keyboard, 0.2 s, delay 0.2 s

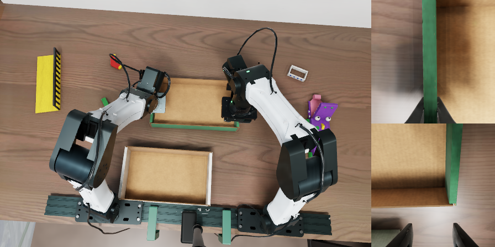R 163 829 285, -1 100 -7, 100 0 -7, 33. L -104 895 370, 3 92 38, 100 -1 -5, 8. Camera 925, 1 95 31, 100 -1 0

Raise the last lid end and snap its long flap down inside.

R> a11 r5 s24 z8 L> d1 w24 x8
